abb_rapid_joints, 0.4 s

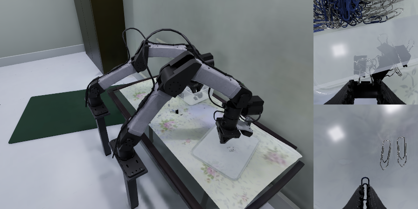R joints -23 124 94 -61 0 5, 377 -356 32, -1 1 -100, -47 -88 0, 6. L joints -25 151 146 -71 -3 -107, 508 -27 53, 23 -4 -97, 96 -14 23, 24. Camera -153 -679 631, 42 69 -59, 85 -52 0
T_ROB_R: MoveAbsJ [-22.6,124.4,94.4,-60.6,-0.2,4.8], vmax, fine, tool0;
T_ROB_R: g_MoveTo 5.6;
T_ROB_L: MoveAbsJ [-25.3,151.5,145.7,-71.2,-3.4,-107.1], vmax, fine, tool0;
T_ROB_L: g_MoveTo 23.8;

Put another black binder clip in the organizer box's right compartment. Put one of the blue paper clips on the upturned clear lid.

T_ROB_R: MoveAbsJ [-22.4,124.2,94.8,-60.7,-0.1,4.9], vmax, fine, tool0;
T_ROB_R: g_MoveTo 0.0;
T_ROB_L: MoveAbsJ [-25.4,151.5,145.7,-71.2,-3.4,-107.2], vmax, fine, tool0;
T_ROB_L: g_MoveTo 0.0;
